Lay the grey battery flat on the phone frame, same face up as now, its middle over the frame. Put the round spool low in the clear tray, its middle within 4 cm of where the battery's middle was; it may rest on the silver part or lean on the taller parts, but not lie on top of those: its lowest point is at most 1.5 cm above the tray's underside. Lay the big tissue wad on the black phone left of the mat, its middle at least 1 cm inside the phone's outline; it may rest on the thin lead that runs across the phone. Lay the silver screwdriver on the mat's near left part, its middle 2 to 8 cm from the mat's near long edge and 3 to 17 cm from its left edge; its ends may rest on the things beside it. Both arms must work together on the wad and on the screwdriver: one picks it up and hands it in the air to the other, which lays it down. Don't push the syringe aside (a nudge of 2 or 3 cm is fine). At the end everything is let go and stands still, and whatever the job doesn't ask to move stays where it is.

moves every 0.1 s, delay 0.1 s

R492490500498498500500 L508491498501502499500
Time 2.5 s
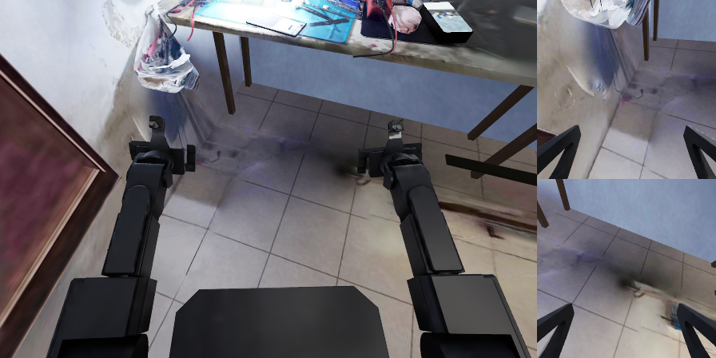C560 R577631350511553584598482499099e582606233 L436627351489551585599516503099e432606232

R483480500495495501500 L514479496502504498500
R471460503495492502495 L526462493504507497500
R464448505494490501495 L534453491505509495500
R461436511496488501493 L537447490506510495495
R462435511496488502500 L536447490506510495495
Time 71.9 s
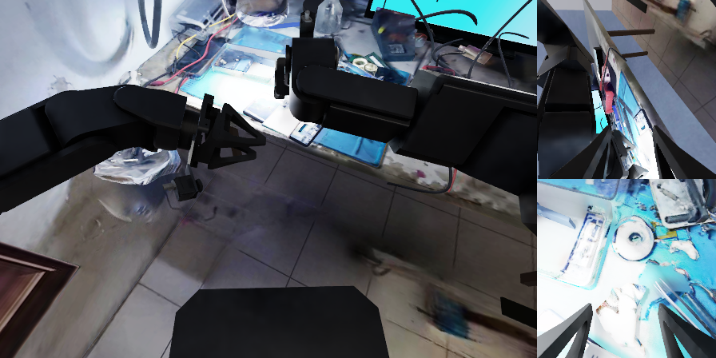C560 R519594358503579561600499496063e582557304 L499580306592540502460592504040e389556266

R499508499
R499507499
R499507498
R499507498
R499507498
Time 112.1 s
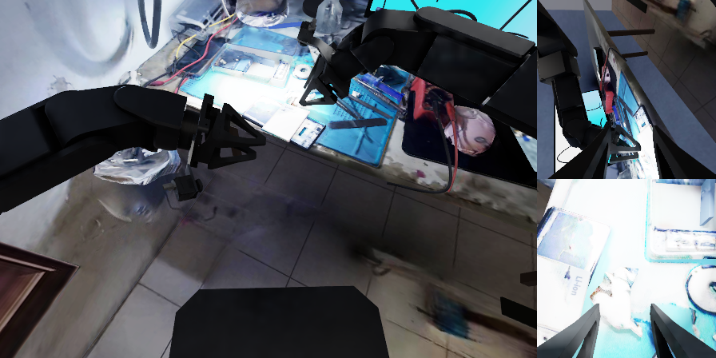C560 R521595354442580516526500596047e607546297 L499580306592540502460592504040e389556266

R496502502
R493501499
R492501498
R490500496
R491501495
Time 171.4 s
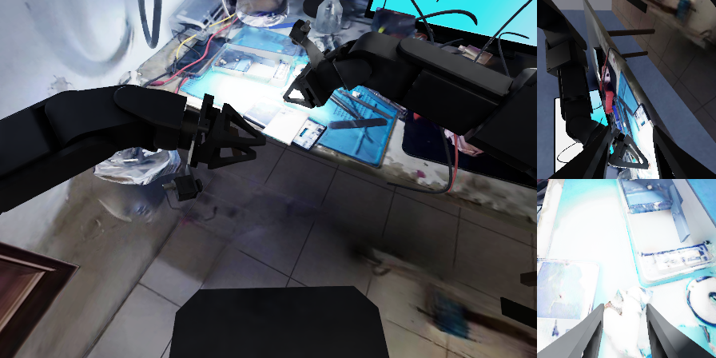C560 R513594355437569536549500587039e607556293 L499580306592540502460592504040e389556266

R501506501
R500505500499500499509
R500505500499500499509
R499504499500500500506
R498504499
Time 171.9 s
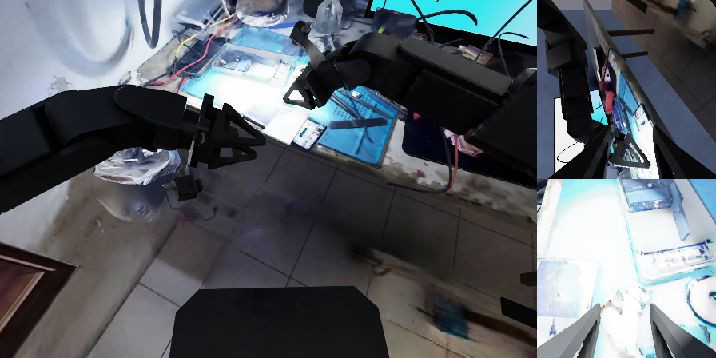C560 R513594356437569536550500587047e607556293 L499580306592540502460592504040e389556266

R499504499
R499503499
R499504499
R499504499
R499504499
R499504500
R499503500
R499503499
R498503499
R498503499
R498502499500499500495
R498502499500500500495
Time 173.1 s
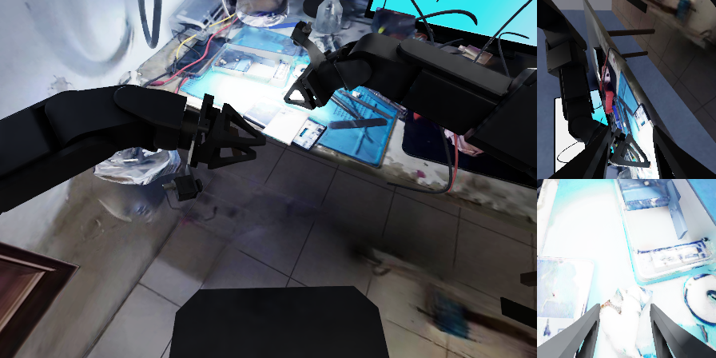C560 R514595356437569536550500587046e607556293 L499580306592540502460592504040e389556266

R499502499499500499495
R499501498499499500495
R499501499
hold
hold
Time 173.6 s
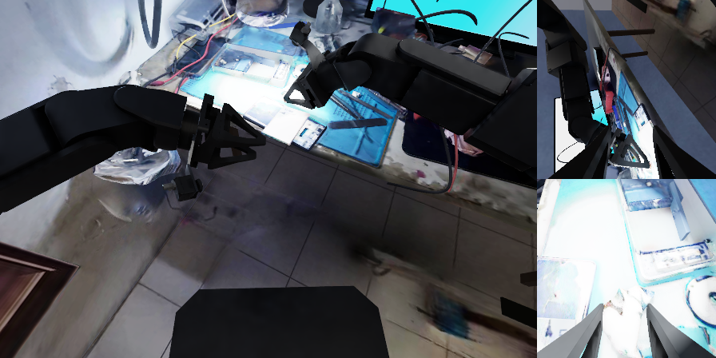C560 R513595356437569536549500587040e607556294 L499580306592540502460592504040e389556266

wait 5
R500501500500501499510
R500501500500500499510
R499501498500499500507
R498501498
R498501497
R498501498
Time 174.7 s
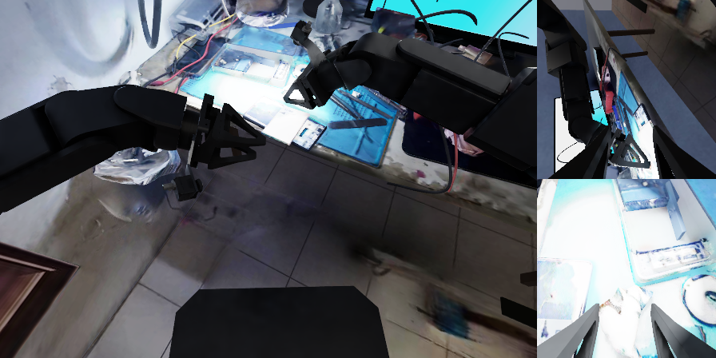C560 R514595357438569537550500586048e606555294 L499580306592540502460592504040e389556266

R498501498
R498500498500501500500
R498499498500502500500
R498499498500502500500
R498499498500502500500
R497499498
R497500498
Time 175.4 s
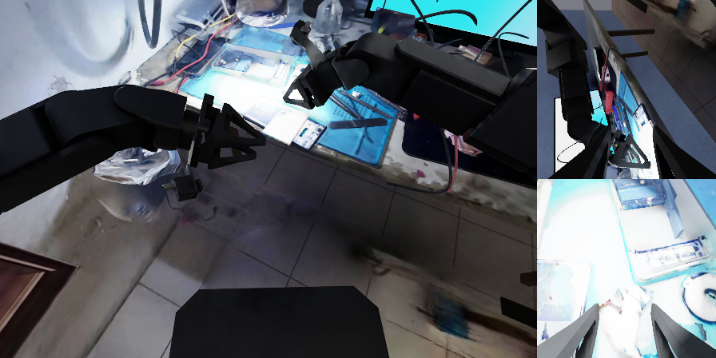C560 R514595357439570538553500585049e606556294 L499580306592540502460592504040e389556266

R498501499
hold
R500502499
R500502499
R500502499
R500502499
R500502499
R500502499
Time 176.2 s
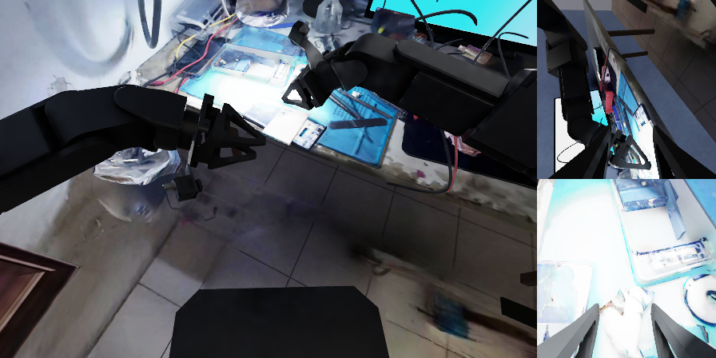C560 R513595357439569538553499585049e606556294 L499580306592540502460592504040e389556266

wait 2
R500502499
R500502499
hold
R500501499500501501500
R500500499
R500499500499501501500
R500498500
R500498501
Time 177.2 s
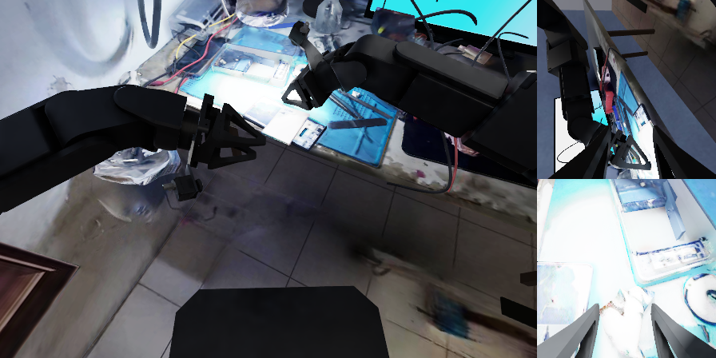C560 R513595357439569539553499584049e606556294 L499580306592540502460592504040e389556266

R499499501
R499500502
R499501502
hold
R500502501
R501501502
R501501502
R501501502
R501501502
R501501502
R501501502
R501501501
R502501501
R502501501
R501501501
R502501501
R501501501
R501501501500501500496
R501501501
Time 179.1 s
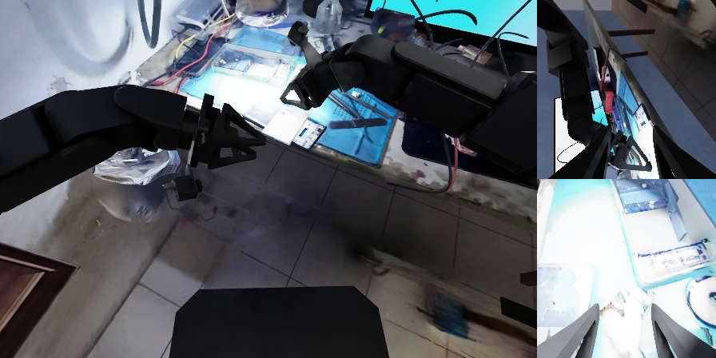C560 R512595357439569539554500584048e606557294 L499580306592540502460592504040e389556266

R501501501501501500495
R500501500500500500495
R500501499500500500495
R500501499500500499495
R500501498
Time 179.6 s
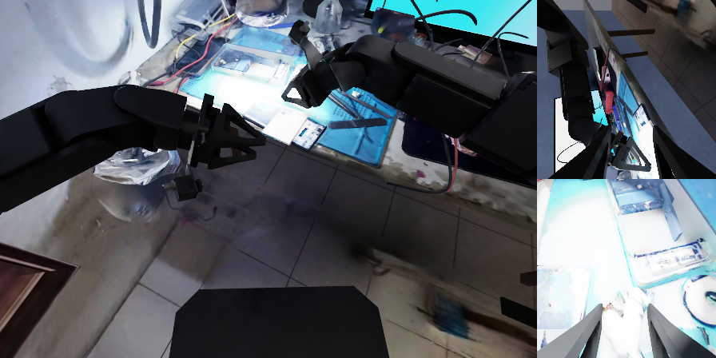C560 R513595358439568540555500584041e606557294 L499580306592540502460592504040e389556266

R499501498
R499501498500499500507
R499501498
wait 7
R500497498
R501493498
R506486493501497501500 L506499505
R510479489502494503500 L512498511
R518474485504491507500 L522496519499501499500
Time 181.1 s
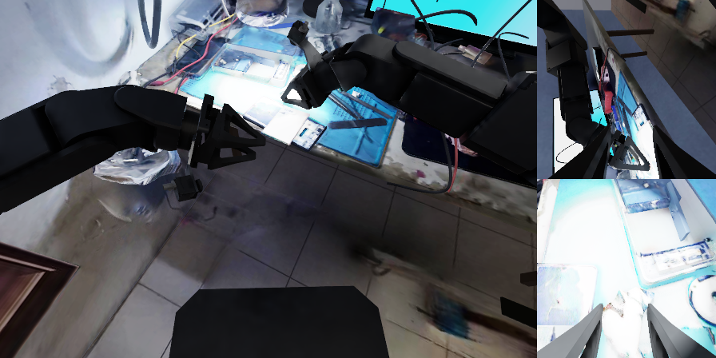C560 R512594353436569535550502587041e608556292 L500581307591541502459591503040e390556268

R525472485506489509500 L529492526
R522479493505494505500 L521495519500501499500
R520482491504494505500 L520497518499502499500
R518478482504489509500 L523499522
R517482490503494506500 L521496520499500499500
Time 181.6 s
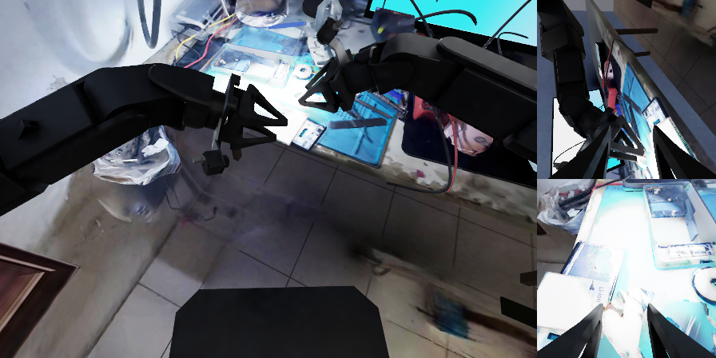C560 R520587344422558523530504595041e618553286 L510578317592539500461592503040e399558277

R523484493504495505500 L521495518499501499495
R521481484505489509500 L523498522498501500495
R521487492503494506500 L522497519
R525489495503496505500e513498486 L522496519499501500500
R525484487505490508500e513498484 L524498522
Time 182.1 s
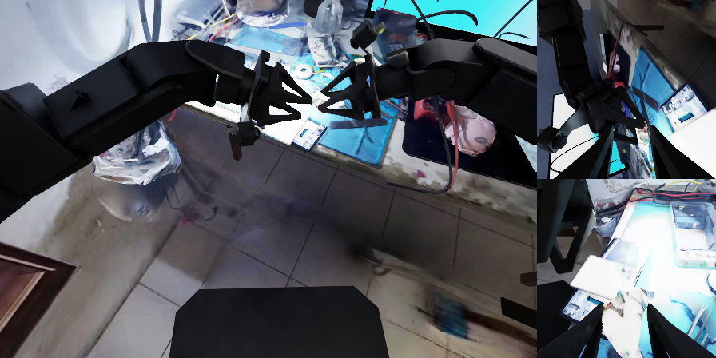C560 R528583336413548511514503599041e624551280 L519576325592538497462592502035e410558286

R522488494504495505500 L521497519
R520491502503499503500 L521499512499501499500
R515488496504496504500 L522505510
R513491499503499502500 L519505509
R510492504 L519503503
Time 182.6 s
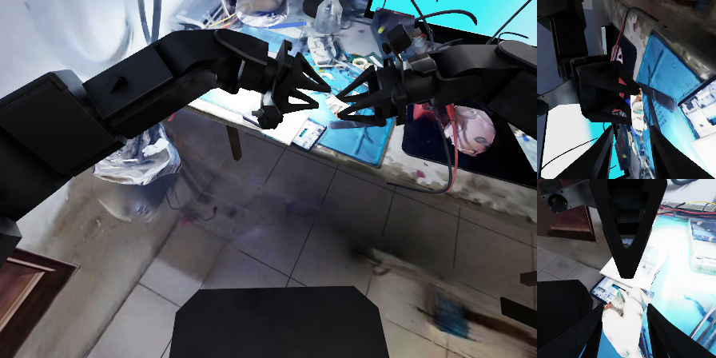C560 R534581331409541502503501600041e627551277 L529577332593537495463593500035e418558292

R507491505 L516505502
R505491505 L517506501
R505491505 L513504499
R505491505 L511504500
R505493504 L510506501
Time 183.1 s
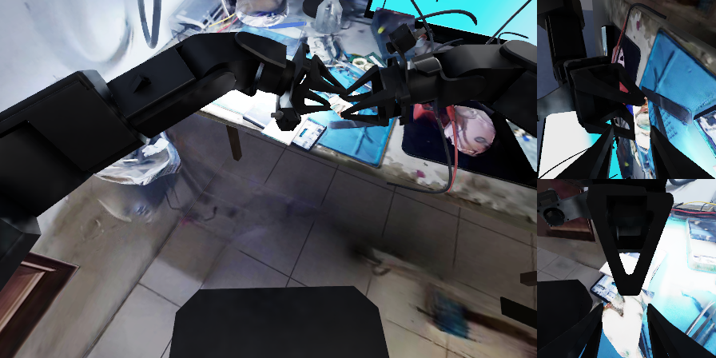C560 R535581331409541504504501600041e628551276 L534578332593537496463593500035e423559294

R503494503 L512506500
R501496501 L512505499
R500497501 L509504499
R500497501 L509504500
R500497501 L510504500
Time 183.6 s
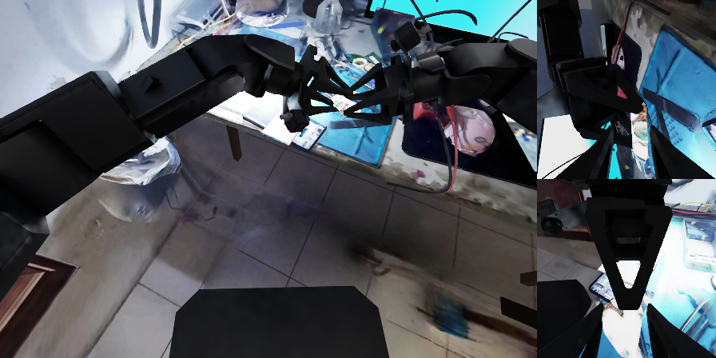C560 R536580332409541504505500600041e628550276 L537579332593537496463593501035e426560295

R500497501 L508504499
R500498500 L505502499
L503502500500500501495
L503502500500500501495
L503502500501501500495
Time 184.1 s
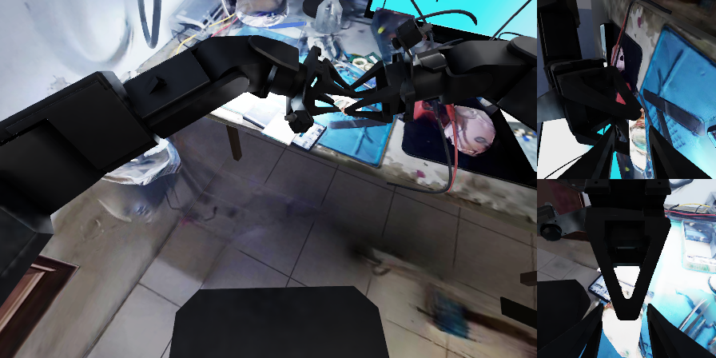C560 R536580332409541505505500600041e629550276 L538579332593537496463593501030e427560296

L503502500500501500495
L503502500500500501495
L503500499500500500495
L501500499500501500495
L500500499500500500495
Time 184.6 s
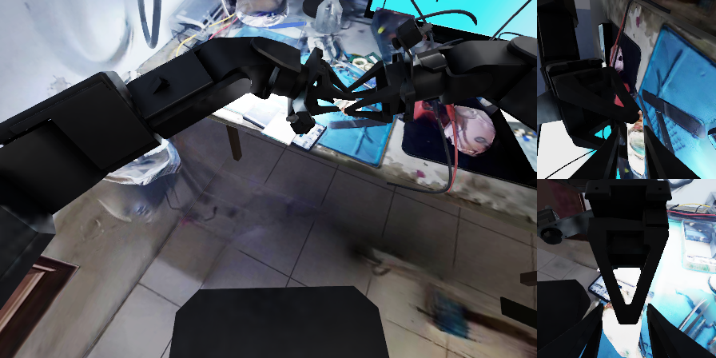C560 R536580332409541505505500600041e629550276 L539580332592538496462593501021e428560296

L500500500500500500495
L500500499500500500495
L500500500500500500495
L501500499500500500495
hold
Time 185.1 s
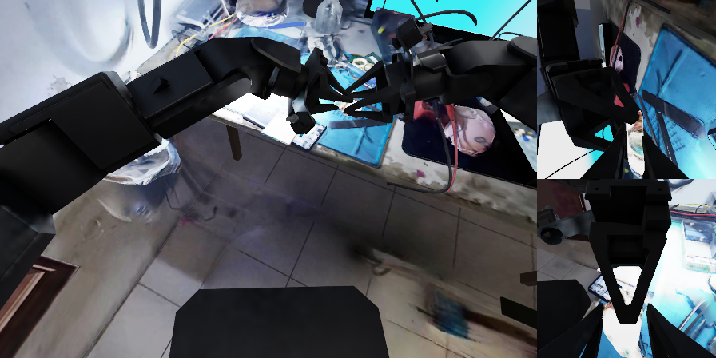C560 R536580332409541505505500600041e629550276 L539580332592538496462593501011e428560296

hold
hold
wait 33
L500500500500500500495
L499500500500500500495
hold
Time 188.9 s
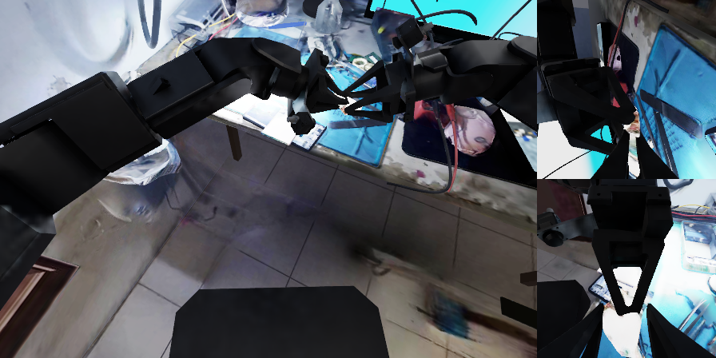C560 R536579332409540505505499600040e629550276 L539581333592539496461592500003e428560296

hold
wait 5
R499501500499500500538
R499501500499500500538
R500500500500500501525
R500500501500500500506
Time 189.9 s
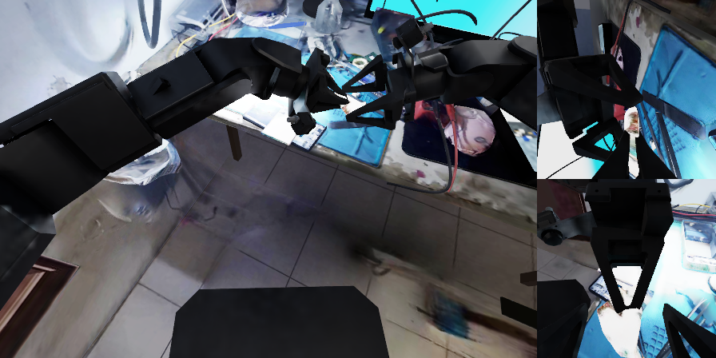C560 R536579332409540505505500600076e629550276 L539580332592538496462593501003e428560296

hold
hold
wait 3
R507499500
R513497499
R524496501 L495500502500496500500
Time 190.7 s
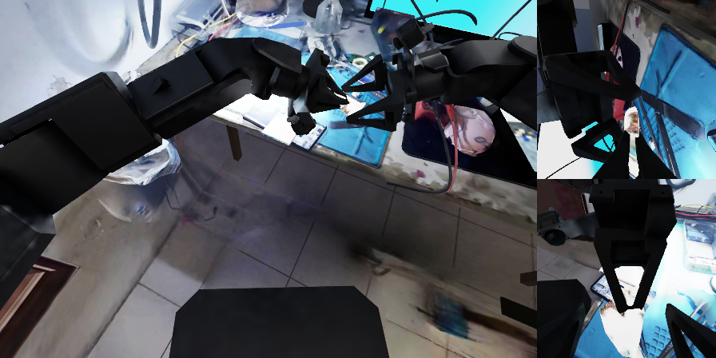C560 R537579331409540503503500600077e630549275 L539580332592538496462592501003e427561295

R533495504500504499500 L489500503500491501500
R530497512498510495495 L479498503499486500500
R522498515496513493495 L471501504499483500500
R514500513496513491495 L469502503499482501500
R510503509495513491495 L472499501499482501500
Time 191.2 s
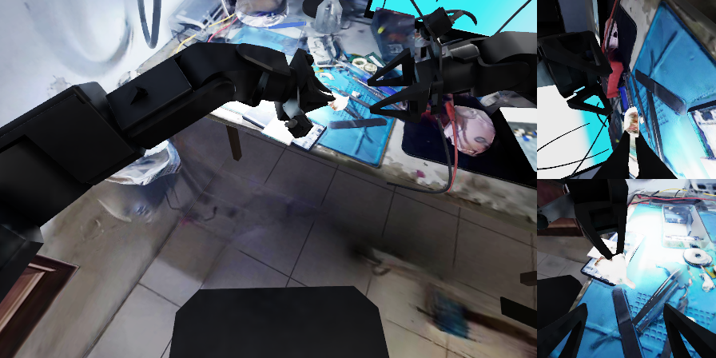C560 R549579337415550517521504598072e634544271 L530581336588541521460591490003e421564290

R509501507496513492495 L474496500500483500500
R510500508496513491495 L473497501499482500500
R509500508495512491495 L472499502499482500500
R508499510496512492495 L472499502499482500500
R508500510496513492495 L472499503499482501500
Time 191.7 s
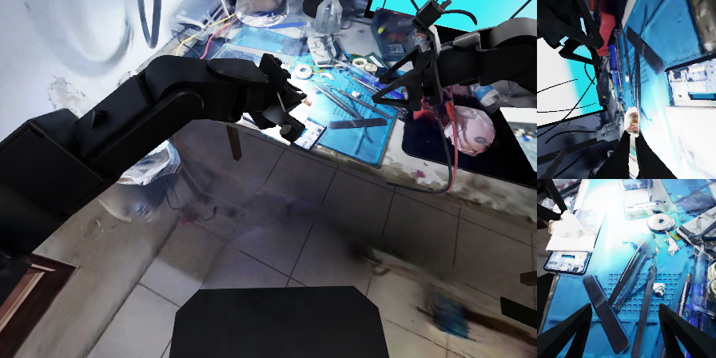C560 R555581345431565532548507588062e636541270 L517580338575544550464590475003e414571281

R508501509495513492495 L472499503500482501500
R507500509495512492495 L472499504499482500500
R506500510496512492495 L473500503499482500500
R505500511496513492495e494504508 L476500507499481500500
R501501510496512491495e491506512 L481499508499482499500
